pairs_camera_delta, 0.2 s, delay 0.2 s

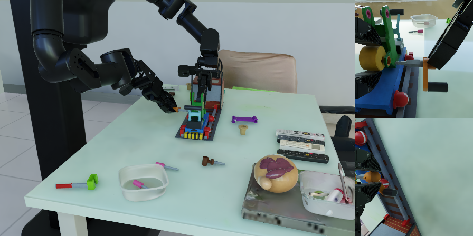R -20 -40 1375, 60 58 56, 19 -78 60, 20. L 93 -48 1361, -19 84 -51, 12 53 84, 44. Camera 556, 0 -93 -37

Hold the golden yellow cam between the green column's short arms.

R: position x=+0 y=+0 z=+0 grip=-20 | L: position x=-2 y=+5 z=-4 rotation rx=+0.3 ry=-0.1 rz=+0.0 grip=-3
